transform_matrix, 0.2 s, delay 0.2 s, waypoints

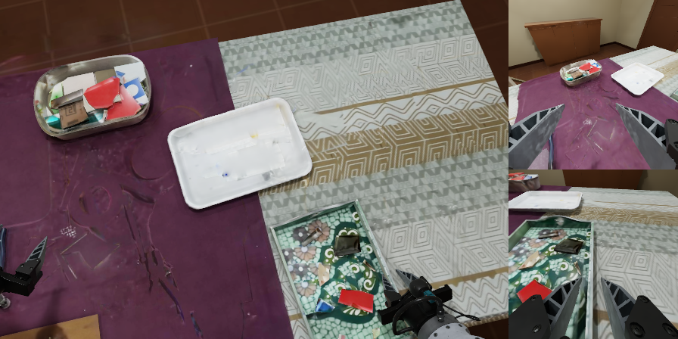R 239 -248 36, 73 14 -67, 20 -98 0, 28. L 362 400 216, 78 -30 -55, -38 -93 -3, 78. Camera 139 41 1005, 35 -5 -94, -13 -99 0
right matrix: 0.655 0.196 0.730 0.239 0.132 -0.981 0.144 -0.248 0.744 0.002 -0.668 0.036; gripper: 0.028
left matrix: 0.502 -0.376 0.779 0.362 -0.231 -0.926 -0.298 0.400 0.833 -0.030 -0.552 0.216; gripper: 0.078

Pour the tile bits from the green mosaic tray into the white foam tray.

right matrix: 0.656 0.194 0.729 0.239 0.130 -0.981 0.144 -0.248 0.743 0.001 -0.669 0.017; gripper: 0.027
